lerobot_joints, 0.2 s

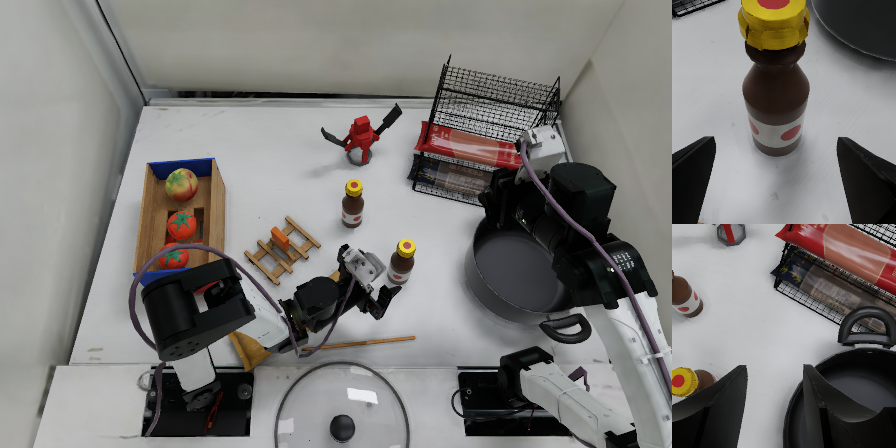R joints 16 49 65 -39 0 0, 269 -226 305, 87 25 -42, 27 -96 0, 36. L joints -64 99 24 68 -13 -2, 214 -55 88, 62 -78 -12, -78 -62 2, 80. Camera -155 46 951, 49 -1 -87, 0 -100 1
{"right_j1.pos": 16.4, "right_j2.pos": 49.4, "right_j3.pos": 64.8, "right_j4.pos": -39.3, "right_j5.pos": 0.1, "right_j6.pos": 0.2, "right_grip.pos": 41, "left_j1.pos": -64.2, "left_j2.pos": 98.9, "left_j3.pos": 24.0, "left_j4.pos": 67.6, "left_j5.pos": -12.6, "left_j6.pos": -1.6, "left_grip.pos": 91}

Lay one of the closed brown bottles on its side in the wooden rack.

{"right_j1.pos": 16.4, "right_j2.pos": 49.4, "right_j3.pos": 64.8, "right_j4.pos": -39.3, "right_j5.pos": 0.1, "right_j6.pos": 0.2, "right_grip.pos": 41, "left_j1.pos": -62.8, "left_j2.pos": 104.0, "left_j3.pos": 28.6, "left_j4.pos": 68.9, "left_j5.pos": -10.8, "left_j6.pos": -0.8, "left_grip.pos": 91}
